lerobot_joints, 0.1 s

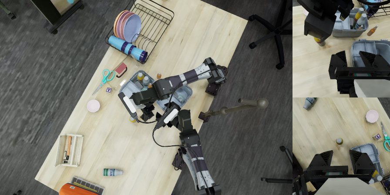R joints 48 120 116 -54 -7 -11, 345 167 176, 26 48 -84, 87 -49 -1, 65. L joints -50 44 26 -23 -24 -22, 229 91 129, 75 -26 -60, -30 -95 4, 56. Camera 239 257 1244, 9 -16 -98, -90 -45 -1
{"right_j1.pos": 47.7, "right_j2.pos": 120.1, "right_j3.pos": 116.0, "right_j4.pos": -53.9, "right_j5.pos": -7.3, "right_j6.pos": -10.7, "right_grip.pos": 70, "left_j1.pos": -50.1, "left_j2.pos": 44.0, "left_j3.pos": 26.2, "left_j4.pos": -23.5, "left_j5.pos": -23.9, "left_j6.pos": -22.5, "left_grip.pos": 61}

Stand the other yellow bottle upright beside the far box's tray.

{"right_j1.pos": 49.2, "right_j2.pos": 123.5, "right_j3.pos": 119.8, "right_j4.pos": -53.0, "right_j5.pos": -6.0, "right_j6.pos": -9.0, "right_grip.pos": 70, "left_j1.pos": -52.2, "left_j2.pos": 46.8, "left_j3.pos": 23.5, "left_j4.pos": -11.5, "left_j5.pos": -28.3, "left_j6.pos": -18.1, "left_grip.pos": 61}
